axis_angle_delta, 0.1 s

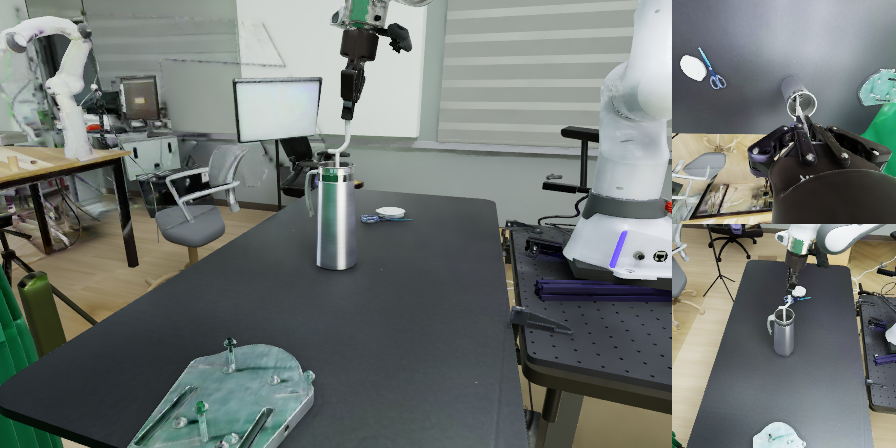R 548 62 338, 14 10 -99, -10 99 8, 12. Camera 260 917 391, 33 -89 -32, -94 -35 0

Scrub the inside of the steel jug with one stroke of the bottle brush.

position: 0.0 0.3 -2.4; rotation: 0.74 -0.35 0.58 0.2; gripper: 0.0
